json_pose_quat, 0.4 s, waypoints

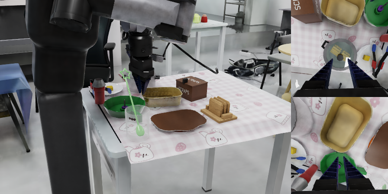R 264 22 70, 11 13 -99, 31 -95 -9, 18. L 347 244 113, 4 -25 -97, -99 -14 0, 51. Camera -142 -1011 495, 35 86 -37, 93 -38 -1
{"right": {"position": [0.264, 0.022, 0.070], "rotation": [0.054, -0.985, -0.151, -0.065], "gripper": 0.018}, "left": {"position": [0.347, 0.244, 0.113], "rotation": [0.084, 0.748, -0.651, 0.098], "gripper": 0.051}}

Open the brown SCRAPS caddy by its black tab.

{"right": {"position": [0.337, 0.026, 0.074], "rotation": [0.115, -0.931, -0.232, -0.257], "gripper": 0.019}, "left": {"position": [0.346, 0.244, 0.113], "gripper": 0.050}}
